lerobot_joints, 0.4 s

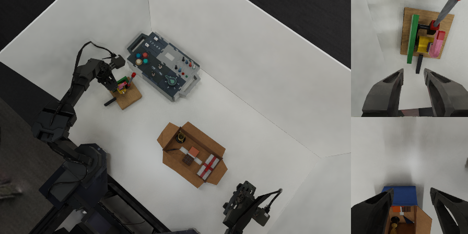R joints 1 -10 33 -1 65 91, 287 -286 207, 2 0 -100, -100 -3 -2, 60. L joints 26 9 21 -1 60 36, 326 456 153, 0 0 -100, -17 -98 0, 33. Camera 205 -39 1269, 17 13 -98, 64 -77 1
{"right_j1.pos": 0.8, "right_j2.pos": -10.3, "right_j3.pos": 33.4, "right_j4.pos": -1.2, "right_j5.pos": 65.2, "right_j6.pos": 91.2, "right_grip.pos": 90, "left_j1.pos": 26.4, "left_j2.pos": 8.8, "left_j3.pos": 21.1, "left_j4.pos": -1.0, "left_j5.pos": 59.8, "left_j6.pos": 36.3, "left_grip.pos": 48}

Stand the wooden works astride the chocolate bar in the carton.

{"right_j1.pos": 0.3, "right_j2.pos": -10.0, "right_j3.pos": 34.2, "right_j4.pos": -1.3, "right_j5.pos": 65.2, "right_j6.pos": 90.9, "right_grip.pos": 89, "left_j1.pos": 26.6, "left_j2.pos": 8.9, "left_j3.pos": 21.4, "left_j4.pos": -1.2, "left_j5.pos": 59.3, "left_j6.pos": 37.1, "left_grip.pos": 54}
